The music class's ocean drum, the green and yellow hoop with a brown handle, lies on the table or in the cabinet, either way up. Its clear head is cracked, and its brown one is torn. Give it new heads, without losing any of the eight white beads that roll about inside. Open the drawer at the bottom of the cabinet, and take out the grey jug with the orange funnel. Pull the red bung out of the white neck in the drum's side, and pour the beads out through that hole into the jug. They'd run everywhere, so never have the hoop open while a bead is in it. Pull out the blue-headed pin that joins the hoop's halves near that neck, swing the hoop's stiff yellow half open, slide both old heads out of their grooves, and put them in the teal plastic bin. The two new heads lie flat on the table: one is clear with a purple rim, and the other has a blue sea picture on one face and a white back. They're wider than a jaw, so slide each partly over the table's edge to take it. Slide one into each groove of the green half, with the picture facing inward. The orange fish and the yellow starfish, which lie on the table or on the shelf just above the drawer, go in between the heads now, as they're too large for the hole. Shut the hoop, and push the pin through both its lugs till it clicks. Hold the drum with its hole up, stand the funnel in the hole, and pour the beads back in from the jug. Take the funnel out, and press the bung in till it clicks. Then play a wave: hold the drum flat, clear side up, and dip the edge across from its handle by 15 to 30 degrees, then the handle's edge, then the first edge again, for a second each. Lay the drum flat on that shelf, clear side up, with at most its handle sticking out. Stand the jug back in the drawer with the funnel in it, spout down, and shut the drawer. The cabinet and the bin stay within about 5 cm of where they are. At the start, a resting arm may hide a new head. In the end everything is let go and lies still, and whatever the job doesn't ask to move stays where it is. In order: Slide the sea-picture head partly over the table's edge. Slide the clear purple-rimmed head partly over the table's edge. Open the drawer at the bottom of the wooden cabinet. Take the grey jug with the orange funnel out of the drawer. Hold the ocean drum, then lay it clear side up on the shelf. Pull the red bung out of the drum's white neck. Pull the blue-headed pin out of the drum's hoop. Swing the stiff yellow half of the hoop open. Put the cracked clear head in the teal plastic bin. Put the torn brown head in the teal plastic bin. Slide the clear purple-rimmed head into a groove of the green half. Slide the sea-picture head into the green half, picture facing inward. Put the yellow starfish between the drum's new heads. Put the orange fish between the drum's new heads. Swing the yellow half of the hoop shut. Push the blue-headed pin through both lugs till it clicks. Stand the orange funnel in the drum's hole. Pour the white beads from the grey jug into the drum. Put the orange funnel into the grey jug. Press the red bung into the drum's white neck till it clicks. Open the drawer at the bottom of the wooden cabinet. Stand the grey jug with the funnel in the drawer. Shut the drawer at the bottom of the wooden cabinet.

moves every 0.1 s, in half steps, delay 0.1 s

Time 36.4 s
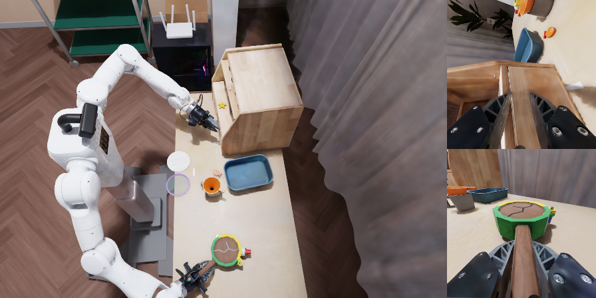C561 R493846290573537557563493423024e381793293 L498823452576536446466593514043e388753510

R488438569467496460490 L463476482500504504535
R489442571465496458490 L465472478500508502520
R489444571465496456490 L470468474500510502506
R491440572465496456490 L472468470500512504500
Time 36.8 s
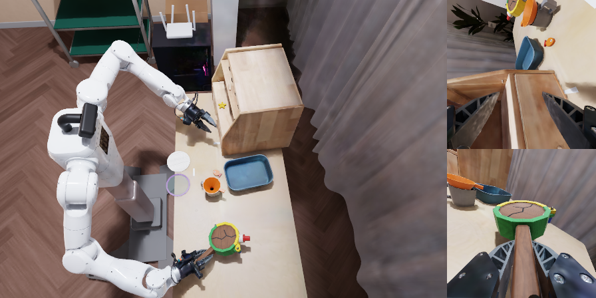C561 R490836303582529550558456431024e364795296 L492817450574538444465592516077e383750512

R494442568467498456490 L476464466500514504500
R494440568467496454490 L478464465500514502500
R492444564469496454490 L480464465500514502500
R494446564469496454490 L480464465500516504500
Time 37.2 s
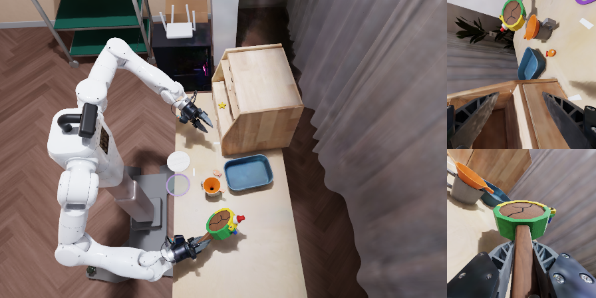C561 R489826316588515546539423449024e356798304 L489810444568539438465592519077e380747513

R494448562469498454490 L482462467500516504500
R494446562471496454490 L480462467500514504500
R494448560473496454490 L480464467502514504500
R496446560471496452490 L480464465502516502500
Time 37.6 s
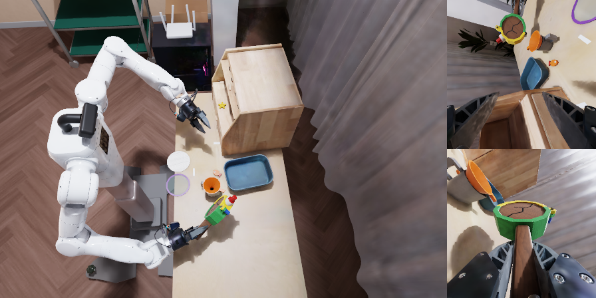C561 R487818328589498546512405472024e353802313 L486802438561541432465591523077e379746513

R496446560471496452490 L480462465500516502500
R494446558473498452490 L480464467500516504500
R494450558473500452490 L480464469500516502500
R492456560473500452490 L482464467502514502500
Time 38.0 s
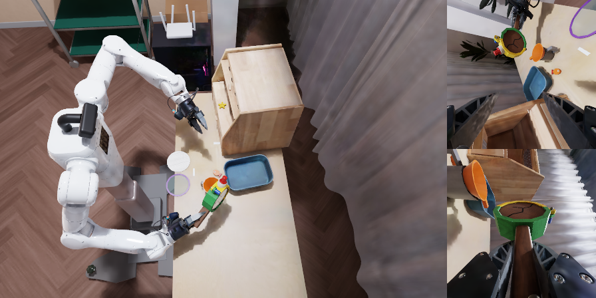C561 R485809341584480550479402495024e354806318 L483793433553542426466590527077e380745513

R490458559475500452490 L480466465502516504500
R488460559477500452490 L480462463500518504500
R488460561477502450490 L486464467502518504500
R488462561477502448490 L490464469502518502500
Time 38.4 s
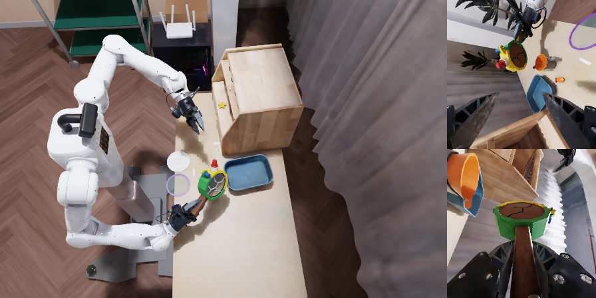C561 R483802353574463556447416515024e359808320 L480785426543544421467589531077e382744513

R486462561477502450490 L492464469502518502500
R488462559475502450490 L494466470502518504500e531508492
R486462559475502448490 L496464468502520504500e537508490
R486462559475502450490 L498464468502520502500
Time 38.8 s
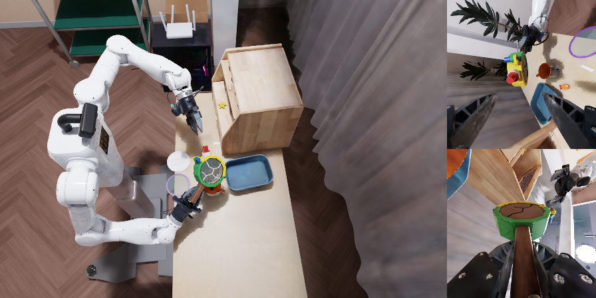C561 R480797364561451562424441528024e365809322 L479778421533545417469588535077e387744512

R494476536488500471490 L499480482502512500500
R499486510499498490490 L498496496
R500492500 L496506500
R498492500 L496506498
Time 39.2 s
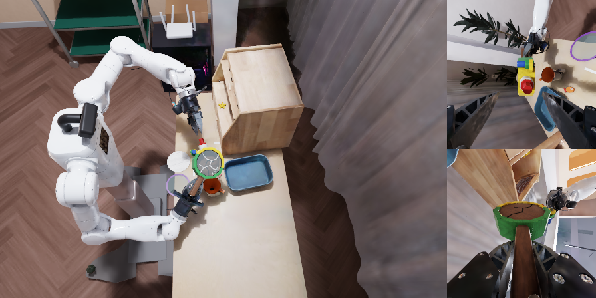C561 R479794370553447566416457533024e369810322 L480774418528545415471588538077e391744511

R498492500 L494506498
R500492500 L494506498
R500492500 L496506498
R500494500 L496504498
L496504500
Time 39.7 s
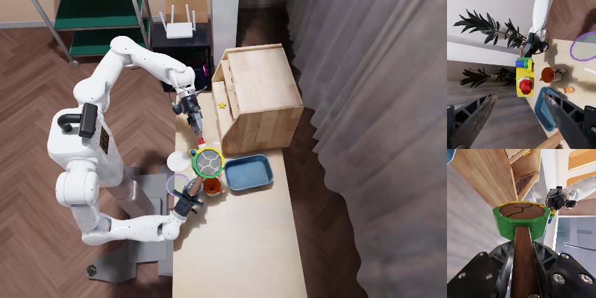C561 R479793370552447566415458533024e370810322 L480774418528546415471588538077e392744510

hold
hold
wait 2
L503512484
L508526470498502500500
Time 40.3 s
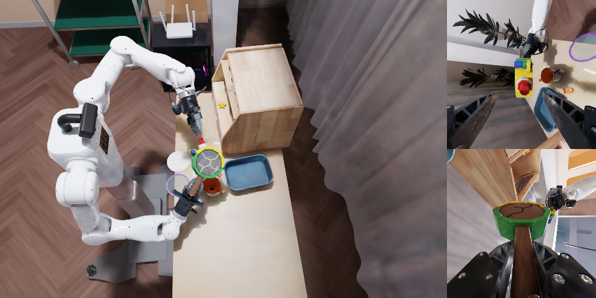C561 R479793370552446566415458533024e370810322 L480776417528546416471588538077e393744510

L507530460
L512530465
L514524463
L515522461
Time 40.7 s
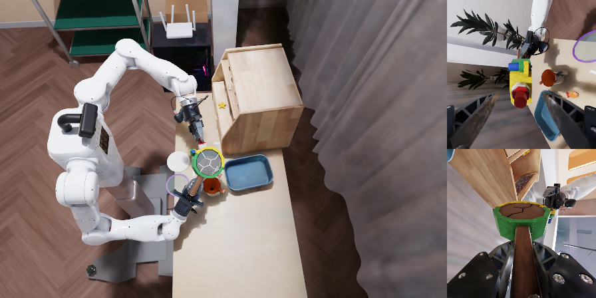C561 R479793370552446566415458532024e370810322 L481782409526545415471588538077e398746508

L514520463
L514520465
L512514475
L509508485
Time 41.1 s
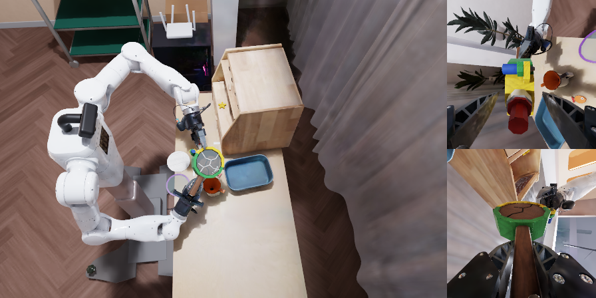C561 R479793370552446566415458532024e370810322 L483786402526545415471588538077e403748505

L509506489
L509506489
L506504492
L504500498
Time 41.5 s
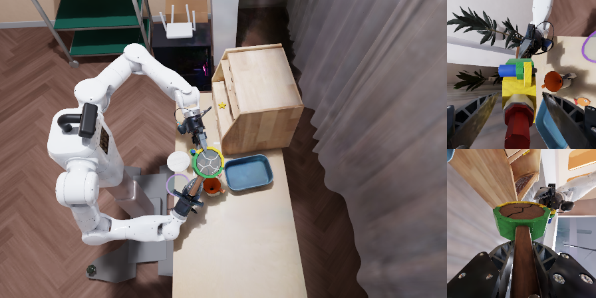C561 R479793370552446566415458532024e370810322 L484787399526545415471588538077e405749504

L504500500
L504498500
L504498500
L504498500
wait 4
L500500500500500500460
L500500500500500500460
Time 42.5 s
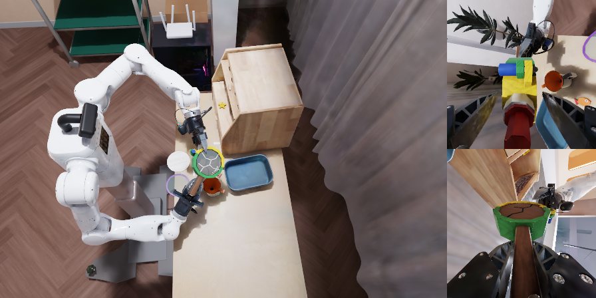C561 R479793370552446566415458532024e370810322 L485787399526545415471588538064e405749504

L500500500500500500460
L500502502500500500460
L500502502500500500460
L500502502500500500460
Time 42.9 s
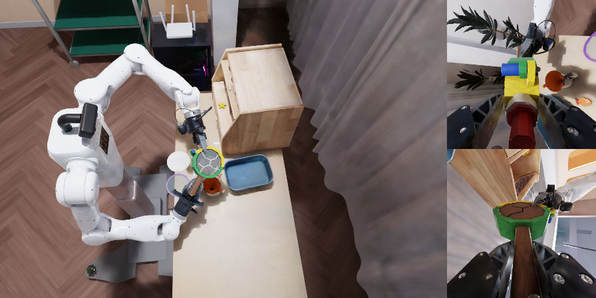C561 R479793370552447566415458532024e370810322 L485786399527545415471588537049e405749504

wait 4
R500500498502500500540
R500500498502500502540
R500506502498500502539
R500510502498500502520 L500490494
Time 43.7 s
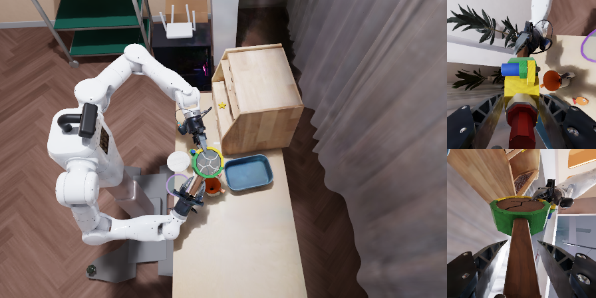C561 R479792370552445566415458532064e370810322 L484788400526546415471588538049e405749504

R500508500498500502506 L500490494
R500506500 L500492496
L500494496
L500496498
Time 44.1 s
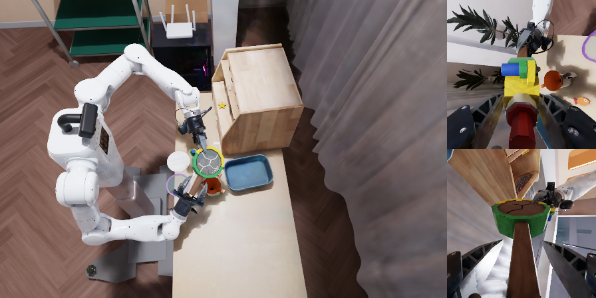C561 R479793370552446566415458532070e369810322 L485787400527545415471588538049e405749504

R502504498510488533500
R504504498522474566500
R496500502525470572500
R496498502526470570500
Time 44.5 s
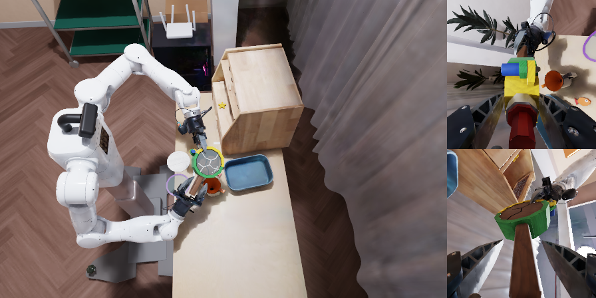C561 R480794369561459568435425513070e364808319 L485787400527545415471588538049e405749504

R496500502528470570500
R498498500530472568500
R498498500532474568500
R498498502534476568500
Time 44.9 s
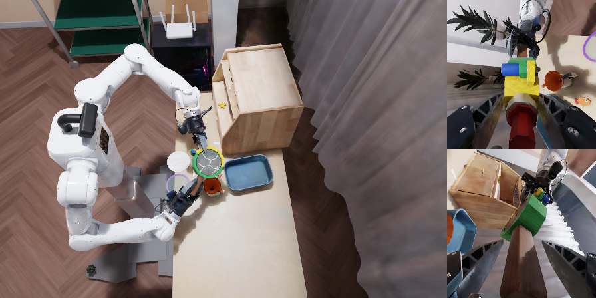C561 R480795369563477574484403483070e360805314 L485787400527545415471588538049e405749504

R496500502536478570500e504466432
R494502504537478575500e514452407
R491510511537478581500e518448411
R489510513537480585500e521452425
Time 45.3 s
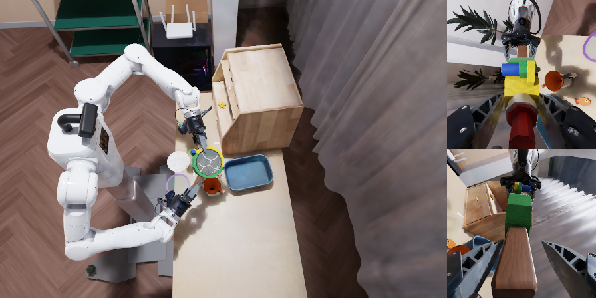C561 R481795369562488577535416459070e362800304 L485787400527545415471588538049e405749504

R489508511535480584500
R489504509531482580500
R494500508525486576500
R496496506523486576500
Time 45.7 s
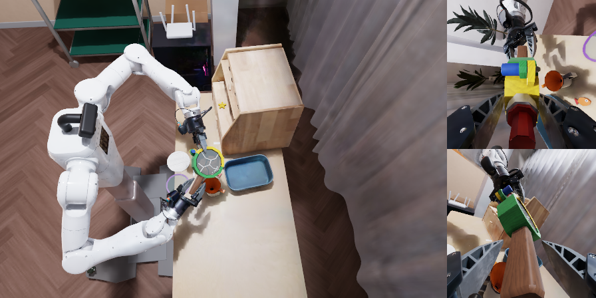C561 R479798370554506584580465451070e367792293 L485787400527545415471588537049e405749504

R498494504521484576500
R500496500519482575500
R500496502519480575500
R500496502519480575500
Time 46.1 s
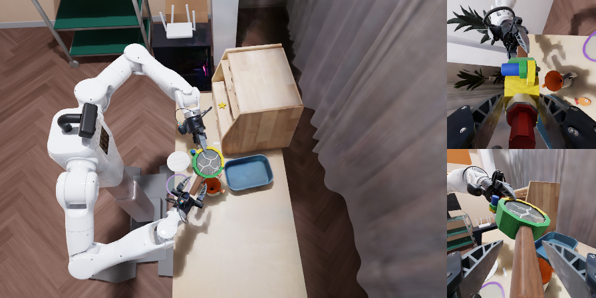C561 R477798371535518592589524462070e377789289 L485787400527545415471588538049e405749504

R504496500509488543500
R506496500501496508500
hold
hold
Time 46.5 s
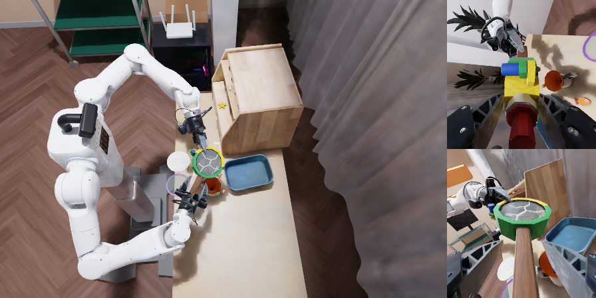C561 R478797371526520594585542468070e384788288 L485787400527545415471588538049e405749504

hold
hold
R500506502500502500460
R500512504502502500460
R498510504502500500460
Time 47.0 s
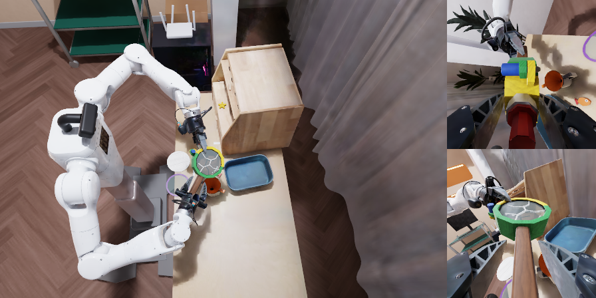C561 R478798372527519594585541467037e384788289 L485787400527545415471588537049e405749504

R498506502502500502463
R500502502500500502475
R500502502500500500477
R500502500500500500477
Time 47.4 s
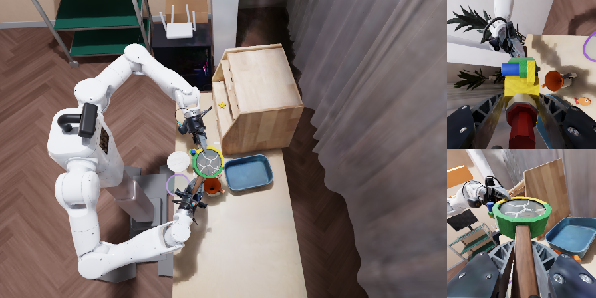C561 R478799372527519594585542468024e384788289 L485787400527545415471588537049e405749504

R500502500500500500477
hold
L500500500500500500520
L500500500500500500520
L498502500500500500516
R500494502 L498508500
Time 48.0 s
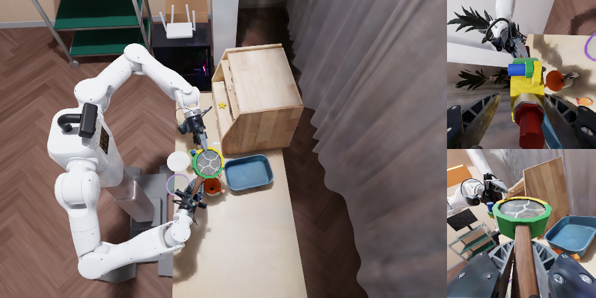C561 R478800372527520594585542467024e384788289 L485786399527544414472589537067e405749504

R500494502 L498508502
R500494502 L498508502
R500494500 L500506502
R500494500 L492494524
R500496500 L485484545502500498500
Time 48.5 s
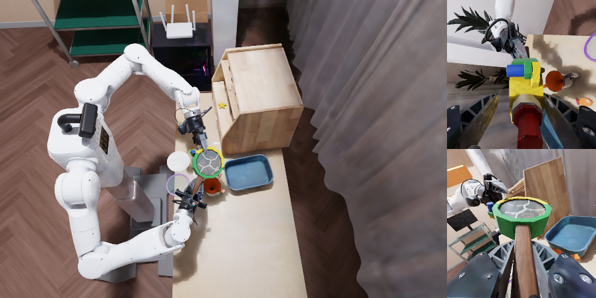C561 R478799372527519594585542467024e384788289 L484786401526545415471588537067e403748505

L485474553498498500500
L483470551494496504500
L490480533478490527500
L495488514465486548500
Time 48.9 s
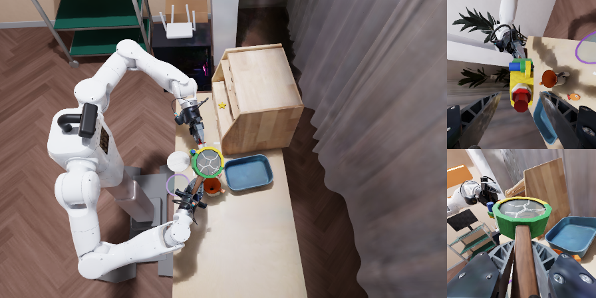C561 R478799372527519594585542468024e384788289 L481781410526540412463588529067e397747508

L501500510462484556500
L501500508462484556500
L501502508462482556500
L501504508460482556500e492524499
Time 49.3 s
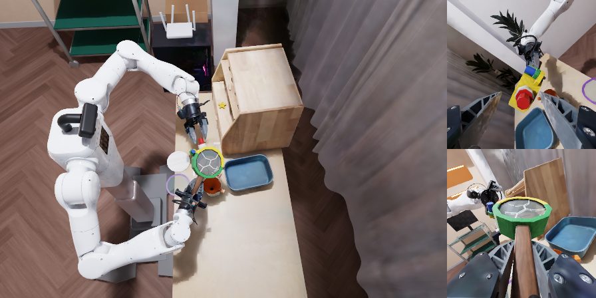C561 R478799372527519594585542468024e384788289 L480780411523523405427569498067e396749509

L502506504460484556500e492528499
L506502500460484556500
L506500498460484556500
L502504498462484556500
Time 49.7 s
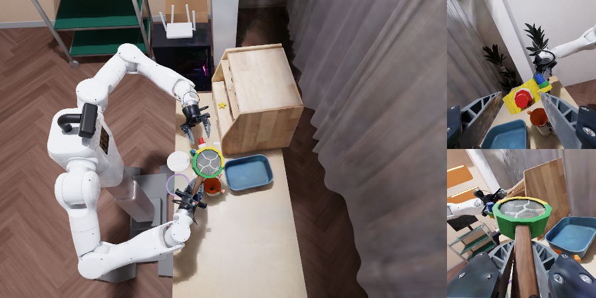C561 R478799372527519594585542468024e384788289 L481780411530504405408529473067e394753508

L498508494462484558500
L500506494460484558500
L498506496478492531500
L498504498495498508500
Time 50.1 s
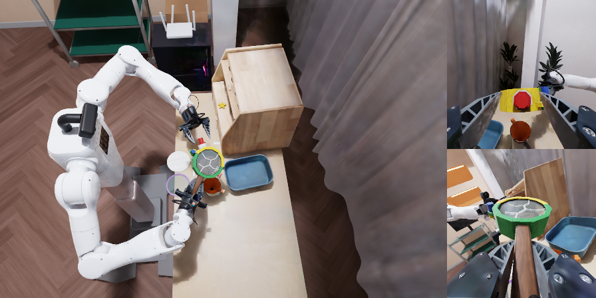C561 R478799372527519594585542468024e384788289 L481781410539494408408488462067e393756509

hold
hold
L500498500500498502460
L500498498498498502460
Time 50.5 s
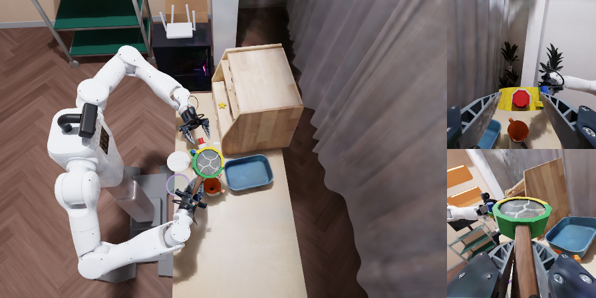C561 R478799372527519594585542468024e384788289 L481781410540494408409487461054e393756509

L500498498498498502460
L500500498500500502465
L498500498500500500478
L500500500500500500481
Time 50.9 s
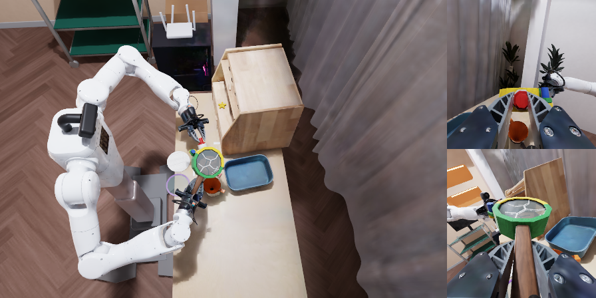C561 R478799372527519594585542468024e384788289 L481781410540494409409486461020e392756509

L500502500500500500481
L500502500500500500481
L498498506
L495494514
L493488522
R502502498 L492486526
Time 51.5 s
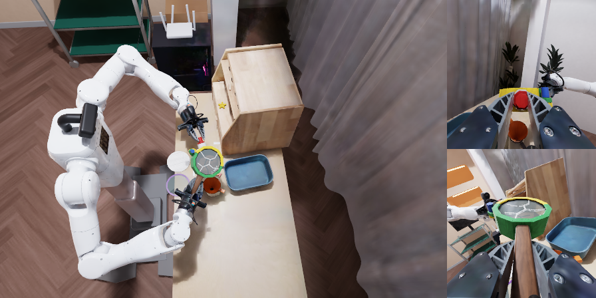C561 R477799372526519595585542468024e384788289 L480780412540494409409486461020e390754510

R502502498 L490480537
L483472547
R501504490493504480490 L494490560518496507490
R503506482485508459490 L502514564533492516490
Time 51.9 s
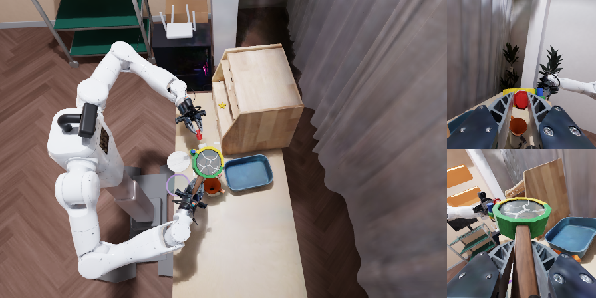C561 R478799371529519594587535466024e382788289 L477778422541500409410485459020e384750512

R501510478481510453490 L506520565537490516490
R501508480481510453490 L506526563539490517490
R501510478481510453490 L508540557539490517490
R501508480481510453490 L511554551537490516490
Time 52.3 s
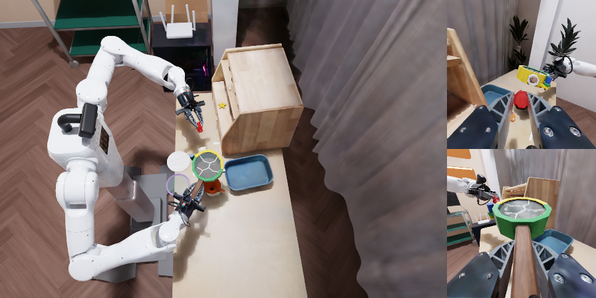C561 R480800366543519588590496456024e374787288 L478785435545532417415486449020e378746514

R499508478481510453490 L510568537533492516490
R499504478481510453490 L512576531531492514490
R502502474481510453490 L511584521527492514490
R500500472481510453490 L509586519525492512490
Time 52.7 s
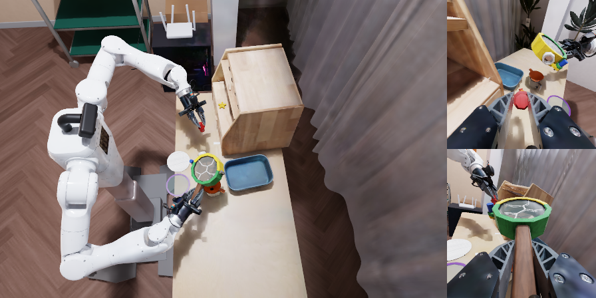C561 R481801361556513582578458454024e366788289 L480801442545555429420490441020e380746513

R500500468479510453490 L507588516523494512490
R498498468479510453490 L507588516523494514490
R498494462479510455490 L509588517525494514490e531532490
R499492458479512455490 L509588517525494512490e531536488
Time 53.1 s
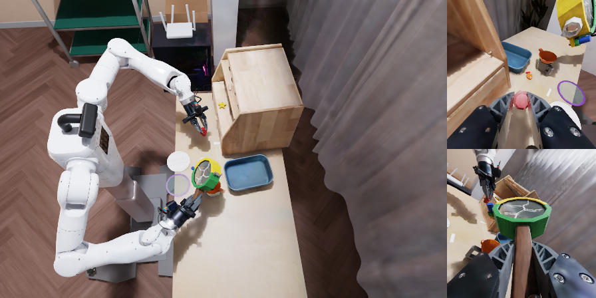C561 R480800354564505577555427459024e359790293 L481820445541571443423493436020e386750511

R499488454477512454490 L513582517523492512490
R499488454477510454490 L513582519523494512490
R499486452479510455490 L507586516523494512490
R501486452479512453490 L505586516521494511490
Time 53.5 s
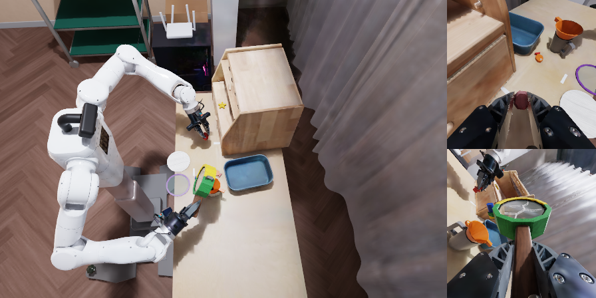C561 R479798345569495573523407472024e355795300 L483837449537583458427499432020e393756508

R503498456475512456490 L503568508512498507490
R503510460472510460490e504522528 L504554506
R505530478475506480490e505498492 L502538506
R504552500480502501490 L500526504
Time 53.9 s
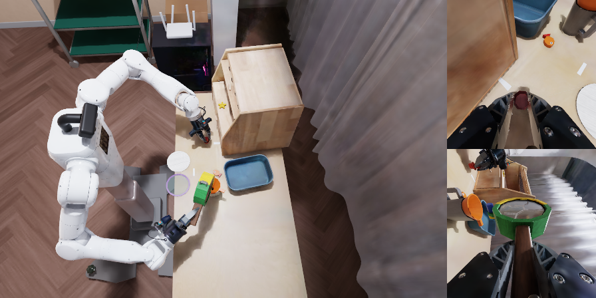C561 R480801338571492570497400492024e355800307 L483849449535586463427500432020e397760506

R501536508490500503490 L502510502
R500510504e501492488 L502504502
R500496502e501492486
hold
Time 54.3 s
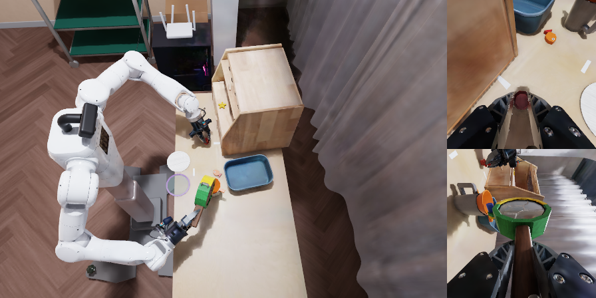C561 R480806339571497570499400497024e355799305 L483850450535586463427500431020e398760505

hold
R500496502
hold
hold
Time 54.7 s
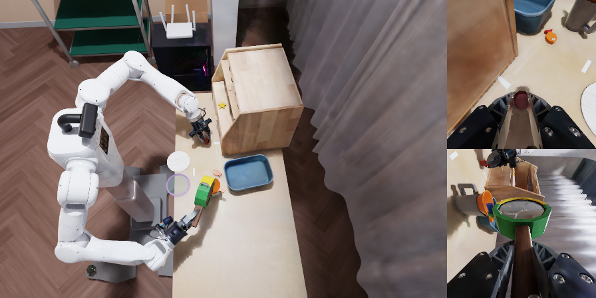C561 R480806339571496570499400496024e355799305 L483850450535586463427500431020e398761505

hold
hold
hold
hold
